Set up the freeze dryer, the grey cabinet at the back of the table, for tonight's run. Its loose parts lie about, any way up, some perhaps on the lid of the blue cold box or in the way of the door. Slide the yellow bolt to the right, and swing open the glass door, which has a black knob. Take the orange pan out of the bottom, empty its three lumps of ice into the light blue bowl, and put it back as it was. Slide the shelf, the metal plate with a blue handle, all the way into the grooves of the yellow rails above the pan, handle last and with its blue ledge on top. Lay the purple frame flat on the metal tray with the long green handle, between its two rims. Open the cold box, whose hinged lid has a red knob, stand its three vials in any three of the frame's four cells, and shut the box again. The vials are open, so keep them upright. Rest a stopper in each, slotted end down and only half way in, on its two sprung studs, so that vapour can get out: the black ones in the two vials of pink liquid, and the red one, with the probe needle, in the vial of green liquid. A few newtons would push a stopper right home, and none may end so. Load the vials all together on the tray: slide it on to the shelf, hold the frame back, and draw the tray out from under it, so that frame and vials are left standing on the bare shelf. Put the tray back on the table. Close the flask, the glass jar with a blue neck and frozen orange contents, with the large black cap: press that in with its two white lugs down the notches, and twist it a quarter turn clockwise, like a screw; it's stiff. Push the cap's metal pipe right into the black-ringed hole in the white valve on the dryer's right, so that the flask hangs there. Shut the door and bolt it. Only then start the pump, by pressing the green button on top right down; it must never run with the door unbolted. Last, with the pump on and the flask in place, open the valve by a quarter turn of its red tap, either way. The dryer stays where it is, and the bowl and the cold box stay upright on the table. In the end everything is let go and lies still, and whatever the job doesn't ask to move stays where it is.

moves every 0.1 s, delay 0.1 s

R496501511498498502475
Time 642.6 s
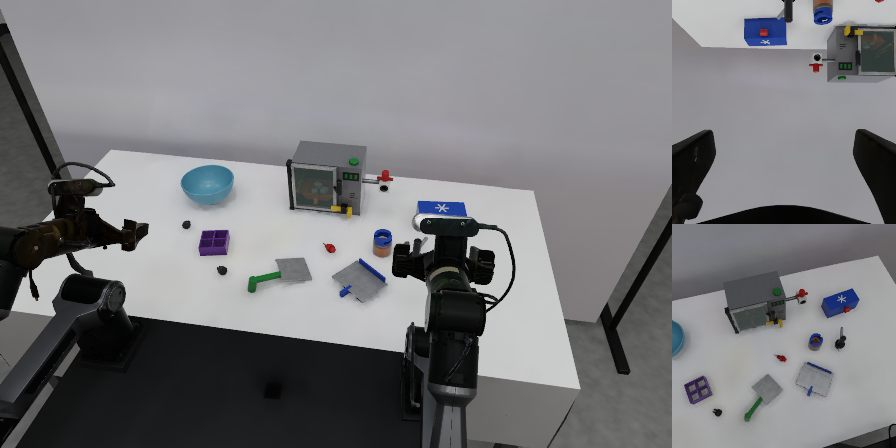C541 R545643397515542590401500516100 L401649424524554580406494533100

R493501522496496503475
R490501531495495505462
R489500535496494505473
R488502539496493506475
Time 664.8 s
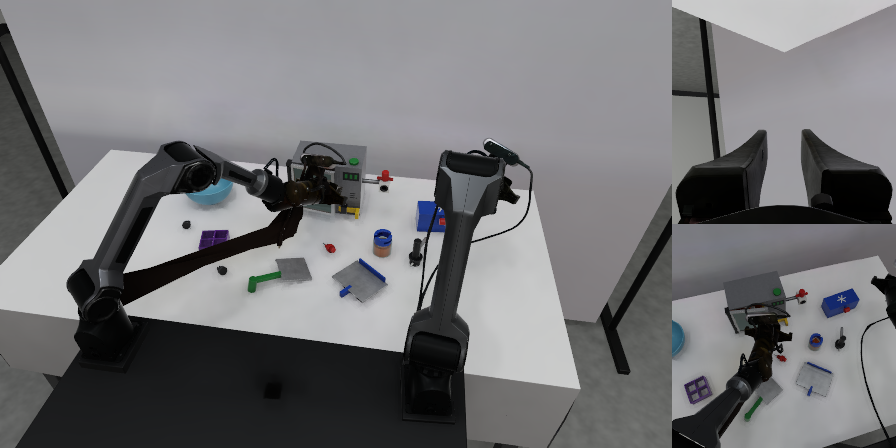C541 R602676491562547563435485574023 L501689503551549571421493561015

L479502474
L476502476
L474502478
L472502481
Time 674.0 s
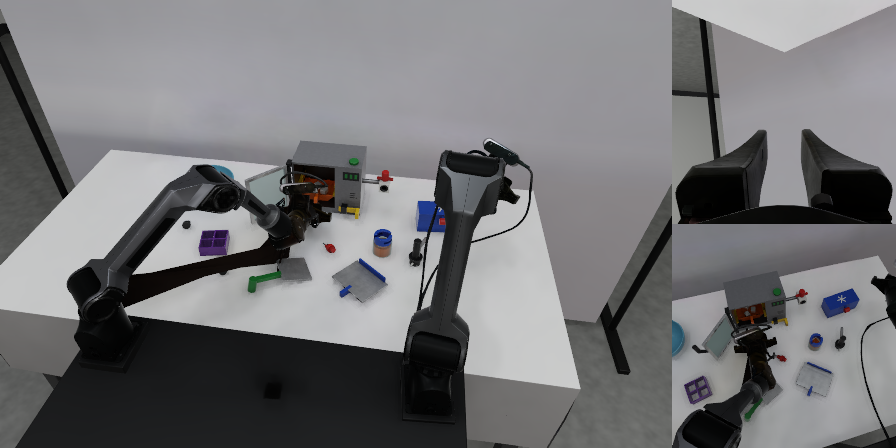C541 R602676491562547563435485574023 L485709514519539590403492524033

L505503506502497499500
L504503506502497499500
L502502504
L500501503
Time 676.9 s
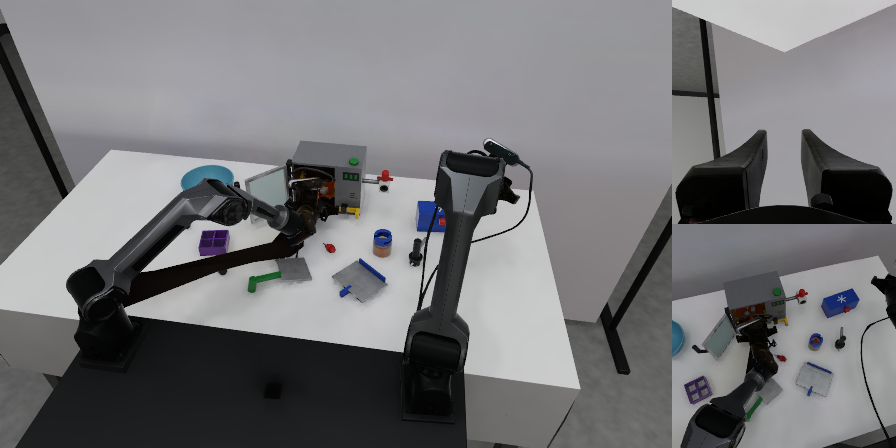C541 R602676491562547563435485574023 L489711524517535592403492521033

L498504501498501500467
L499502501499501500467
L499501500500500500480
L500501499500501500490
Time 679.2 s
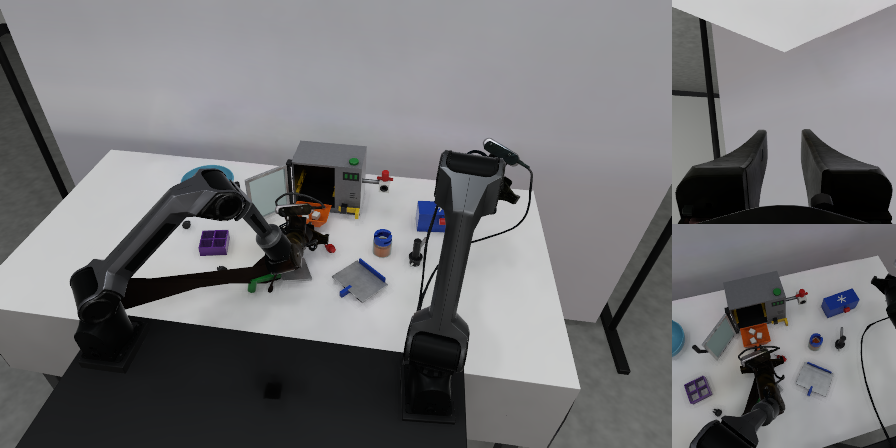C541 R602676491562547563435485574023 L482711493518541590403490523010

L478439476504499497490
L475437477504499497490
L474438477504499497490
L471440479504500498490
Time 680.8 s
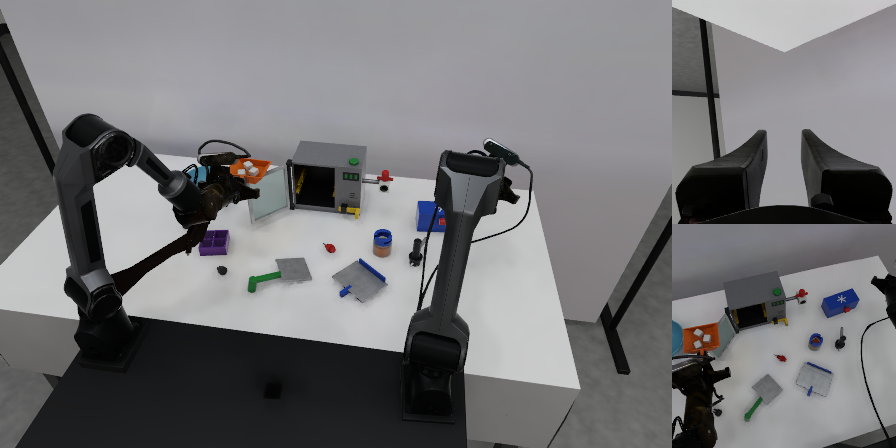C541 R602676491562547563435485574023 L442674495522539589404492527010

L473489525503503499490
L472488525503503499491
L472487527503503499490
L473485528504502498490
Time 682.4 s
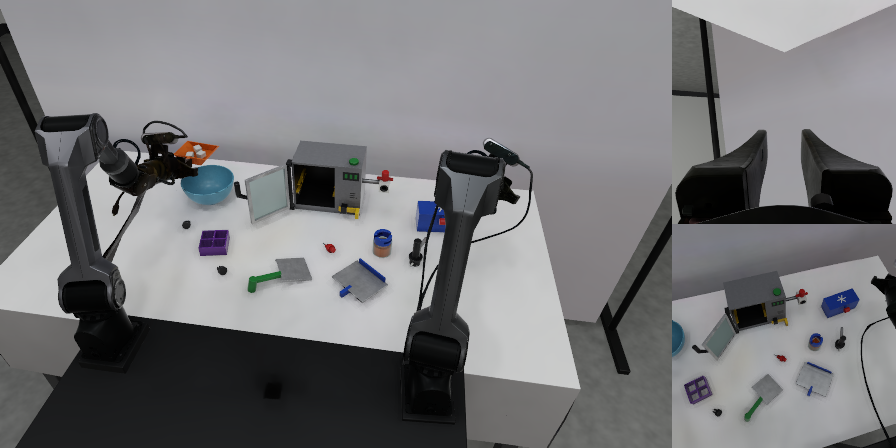C541 R602676491562547563435485574023 L401682524528541587406492534010

L486519514505502498490
L488516512505502499490
L490512511506502499491
L492507510506502499490
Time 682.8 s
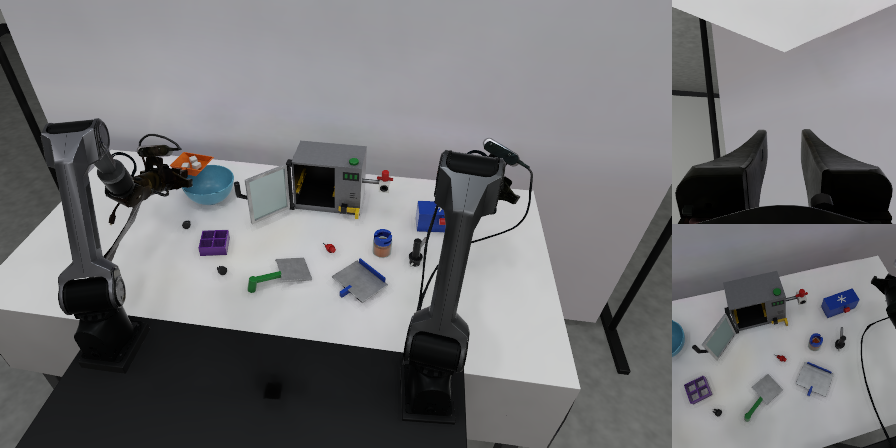C541 R602676491562547563435485574023 L396693527530541586406494535010

L495501509506502499490
L497498508506502500490
L498497507506502500490
L498497507506501500491
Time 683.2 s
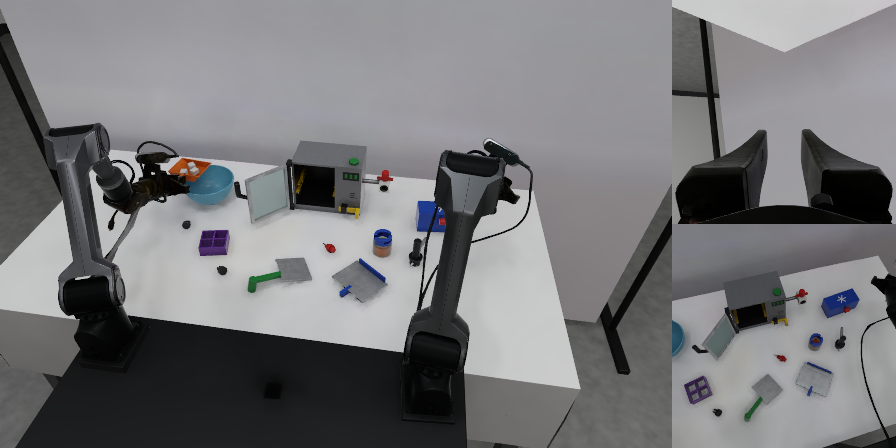C541 R602676491562547563435485574023 L394697528530541586407494536010

L497496507505501499490
L497496507505501499490
L497495507505501499490
L498495507505501500491
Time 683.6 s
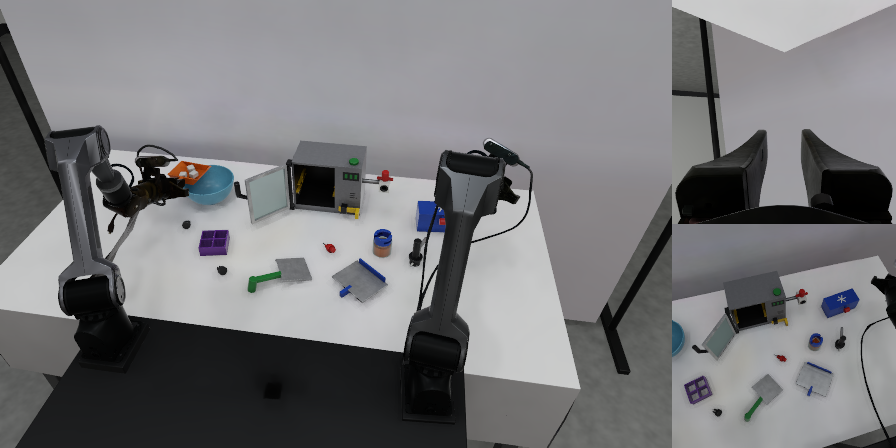C541 R602676491562547563435485574023 L393700528530540586407494536010

L500493506505501500490
L501492505505501499491
L501492504504501499491
L501492504504501499490
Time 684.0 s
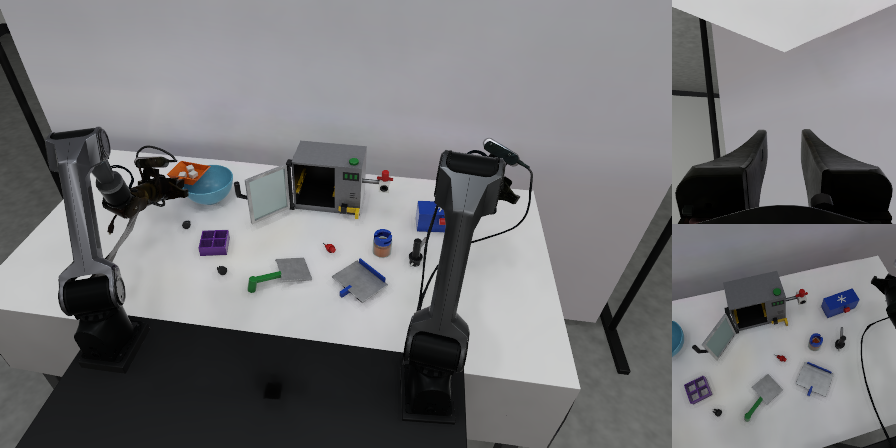C541 R602676491562547563435485574023 L392700529531539587407493536010

L501491504504501500491
L501491504504501500491
L501493504503501500490
L500494503
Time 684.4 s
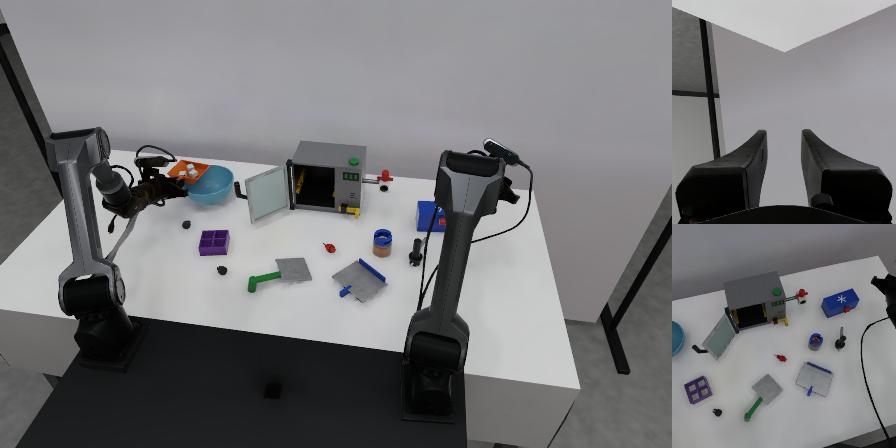C541 R602676491562547563435485574023 L393699529531538587407493536010

L500496502
L500497501
hold
hold
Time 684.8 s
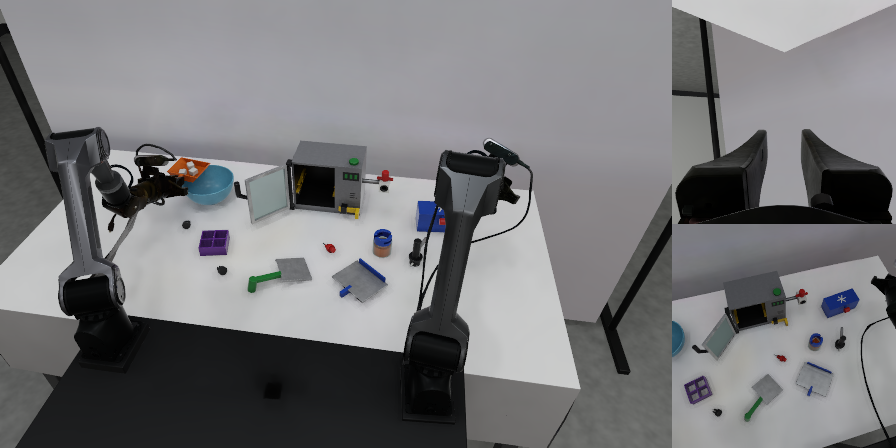C541 R602676491562547563435485574023 L393698530532537587407492537010

hold
L499497501502501507490
L498495501504502515491
L497493502505503522491
L495492502504503524490
L497494501503503524491
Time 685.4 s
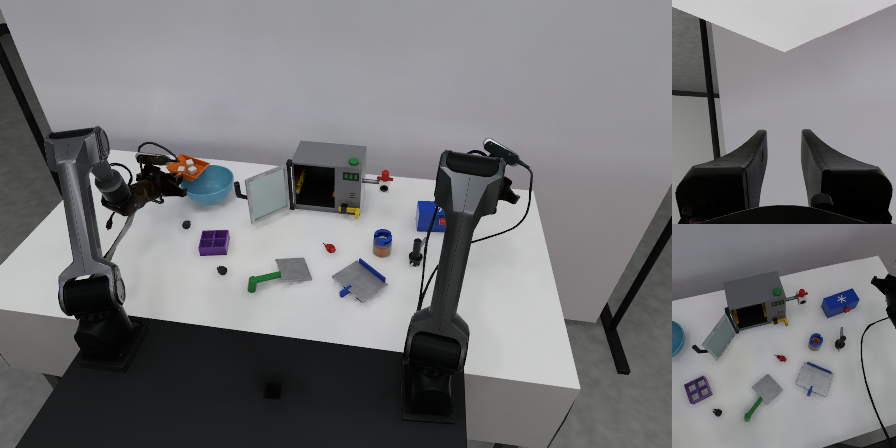C541 R602676491562547563435485574023 L391696530528537588412473539010

L500495500502504524490
L501495499502504524490
L503495499502504525490
L504496498501504525490
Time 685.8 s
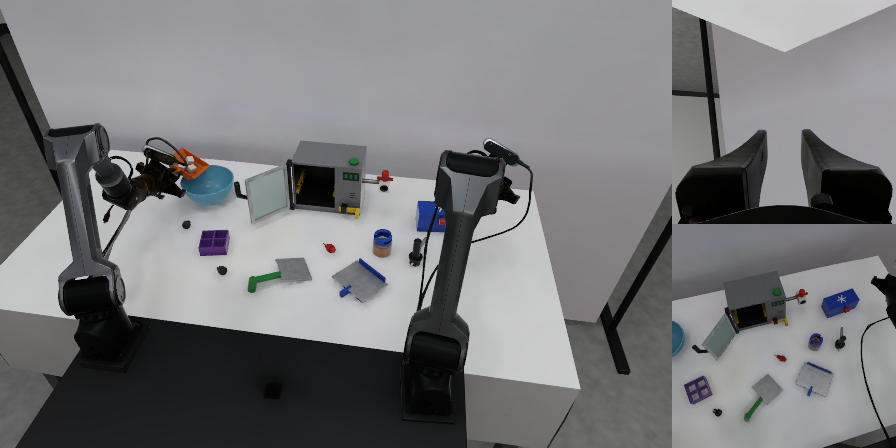C541 R602676491562547563435485574023 L391694531523540589425449542010

L504497498500504524490
L505497498500504524491
L505497498500504524491
L506497498499505524491
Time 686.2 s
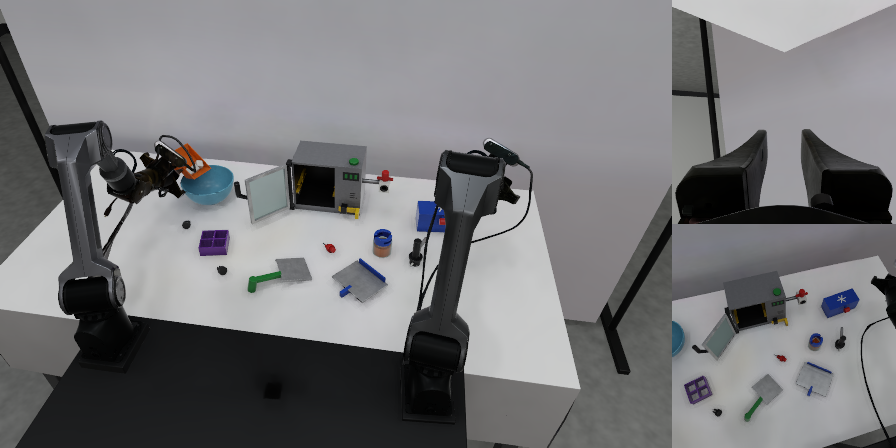C541 R602676491562547563435485574023 L393692532517543589445430544010

L507498497499505524491
L507498497499505523491
L508498498499505523490
L509498498498506523490
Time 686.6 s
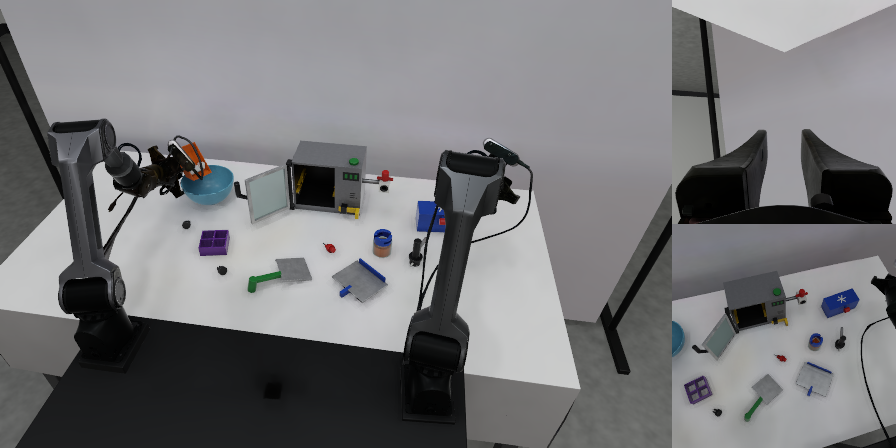C541 R602676491562547563435485574023 L395691532512545588468417547010

L510498498498506524491
L510497499498506522490
L510496500499505521490
L507497500499504516490
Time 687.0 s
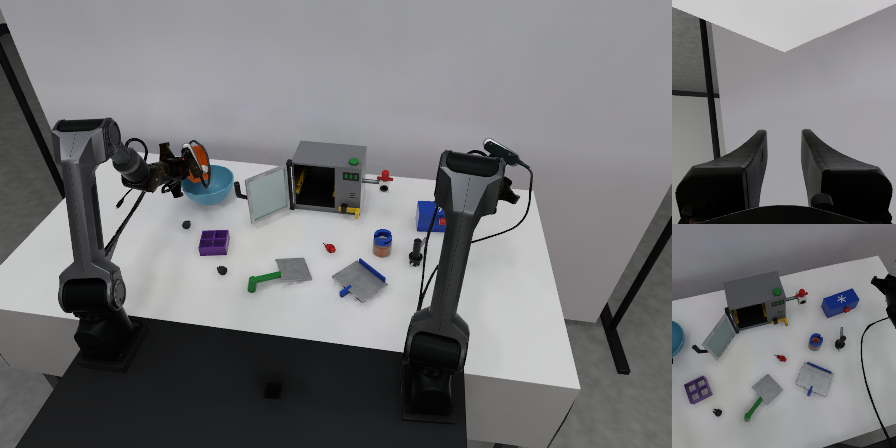C541 R602676491562547563435485574023 L398691532507548587494413549010

L508497500498504515490
L508497500498504515490
L508498499498504514490
L506499498498503509490
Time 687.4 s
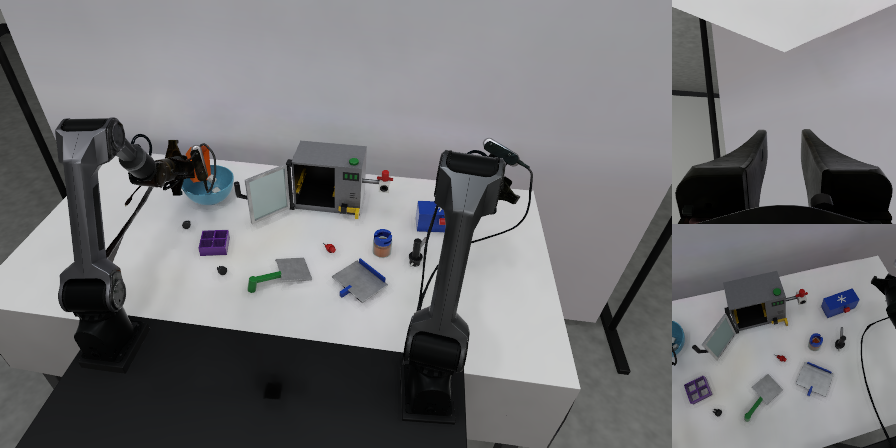C541 R602676491562547563435485574023 L400690532503549587512413549010

L504500498498501503490
L503500498
L503500498
L503500498
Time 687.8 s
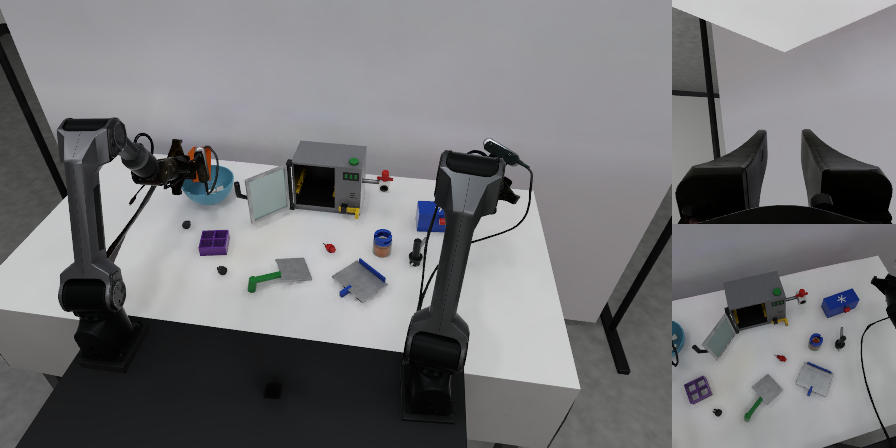C541 R602676491562547563435485574023 L401690532502550587516414549010

L503500498
L502500499
hold
hold
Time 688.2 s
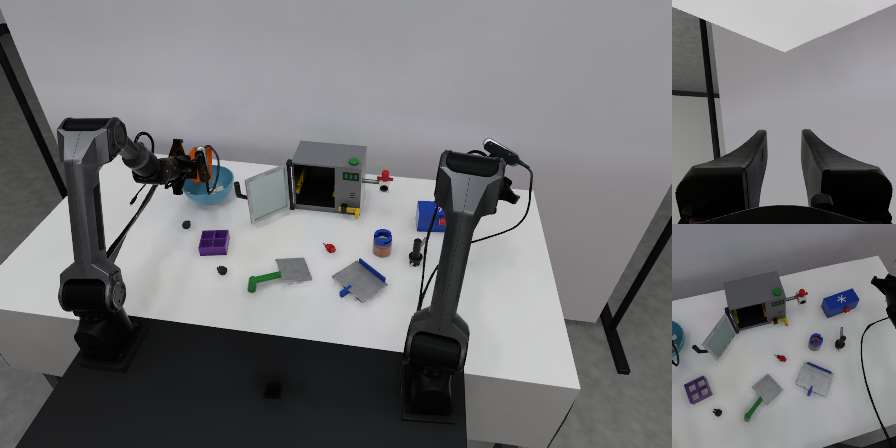C541 R602676491562547563435485574023 L401690532502551586515415550010

hold
L496498500500497493490
L493495499500495485491
L490494498500493479490
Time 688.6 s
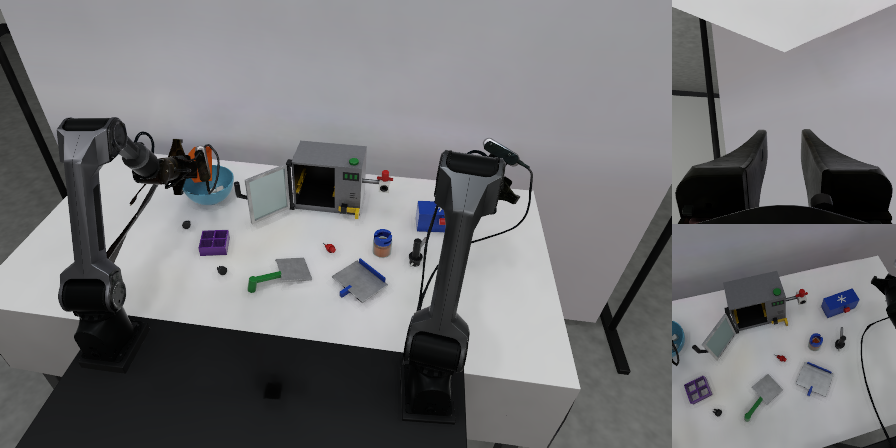C541 R603676491562547563435485574023 L402689532504551586509414550010

L488493498500493477490
L488494497500493476490
L490494496501493476491
L498493494501493476490
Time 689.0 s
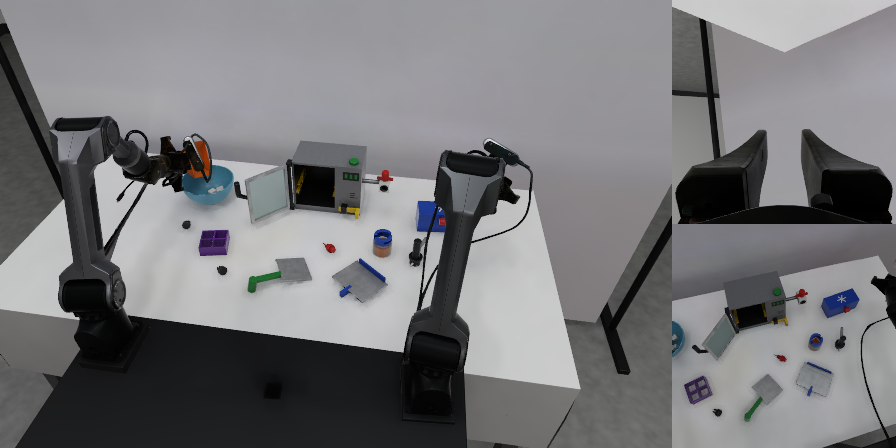C541 R603676491562547563435485574023 L398686532508549586482415550010

L504492493501493476490
L518490490502494477491
L530489487502495478491
L528491489502497485490
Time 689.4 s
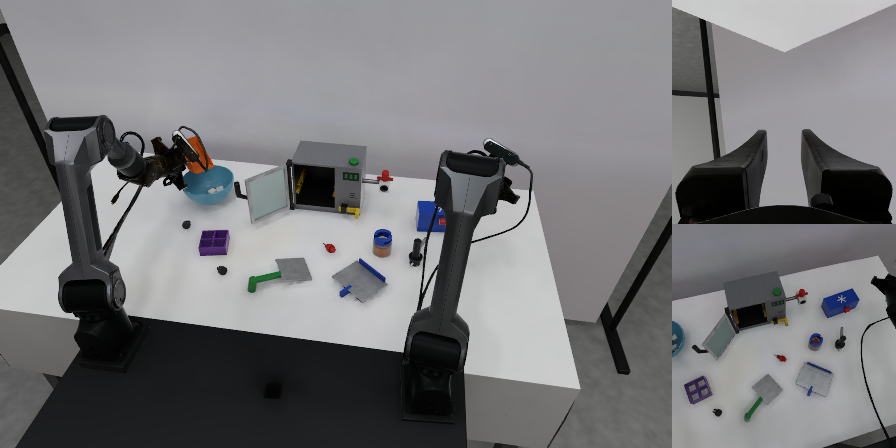C541 R603676491562547563435485574023 L401683529512546588458422547010

L531491489502497485490
L533490487502496484490
L533490487502496484491
L535489486502496483490
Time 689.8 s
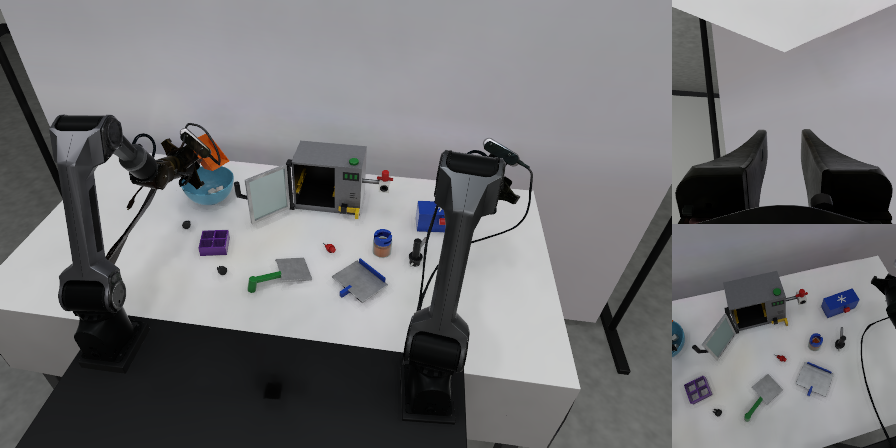C541 R603676491562547563435485574023 L412680526516543589445429544010

L536489485502496483490
L535489485502496483490
L536489484502497484490
L536489484502496483490
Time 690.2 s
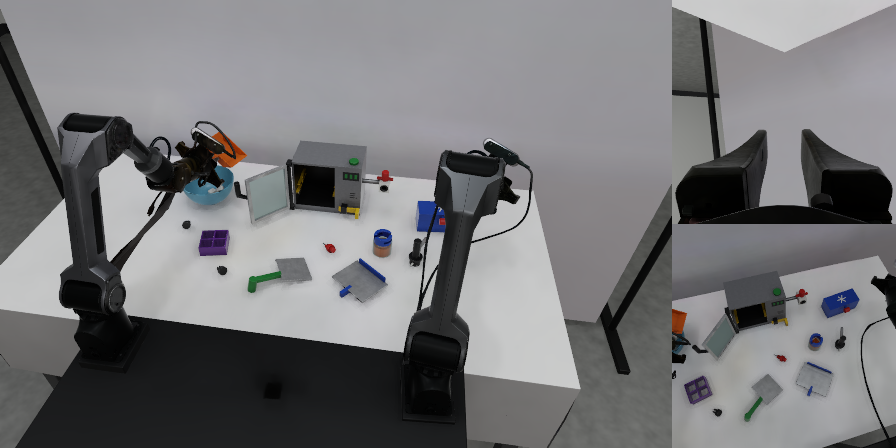C541 R603676491562547563435485574023 L425676521520539590432439541010

L536489483502496483491
L537488482502496483490
L536488482502496484491
L536488482502497484490
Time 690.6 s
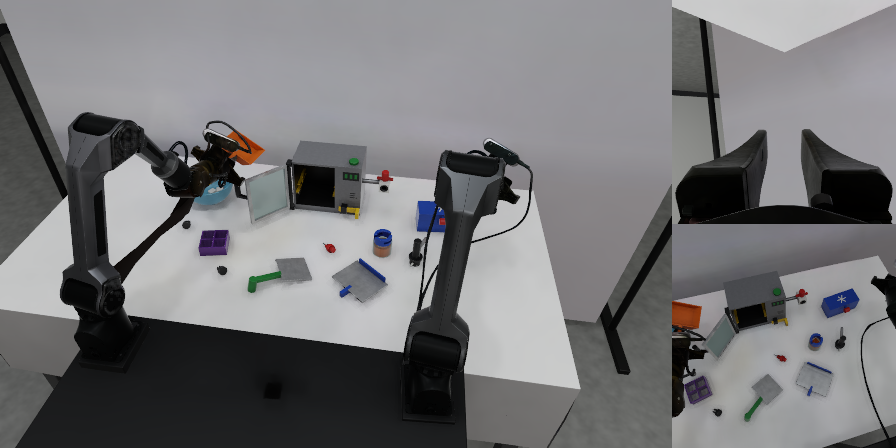C541 R603676491562547563435485574023 L438673516523534591421452538010

L522492488501497489491
L522492487501497488490
L526491485501497487491
L532489482501497485491
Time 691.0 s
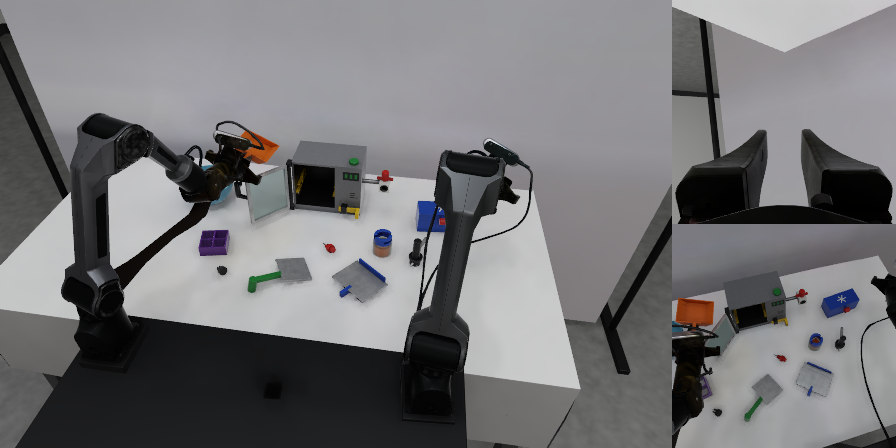C541 R603676491562547563435485574023 L448670512525530592414464536010

L536487480502497484490
L535486481502496483490
L533486483502495483491
L533488483501495483490
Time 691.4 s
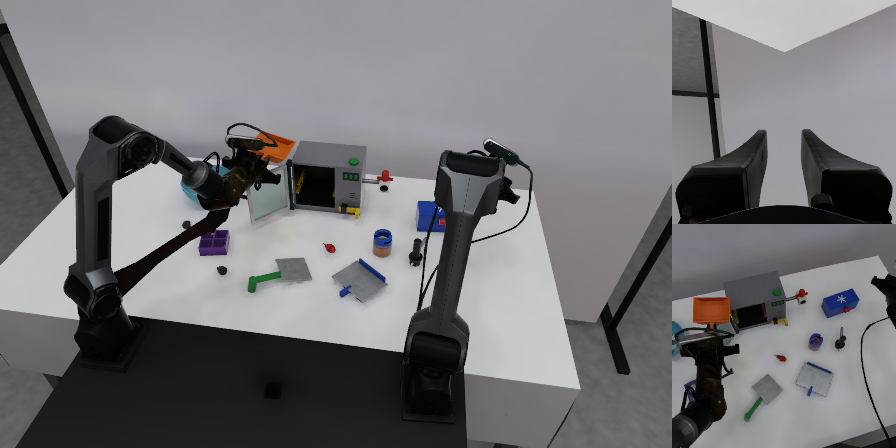C541 R603676491562547563435485574023 L460665505527525593408480533010

L533490482500495483490
L529493484500495485491
L529499483499495486490
L531504482498494486490
